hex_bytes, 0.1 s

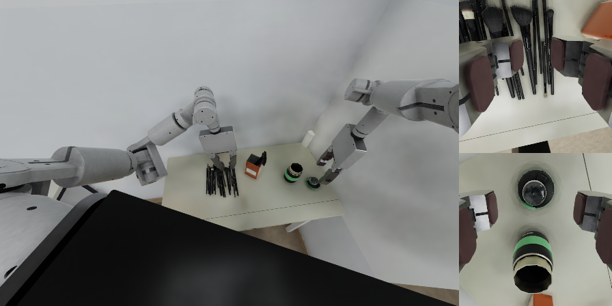R 487 702 396, 0 100 -1, -29 -1 -96, 101. L -17 730 453, 15 99 -3, 99 -15 1, 44. Base. Head 18 53. Camera 833, -1 80 60, 100 1 0

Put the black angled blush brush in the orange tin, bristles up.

8008008008008008000008088318798398237A38E58008007FD800800
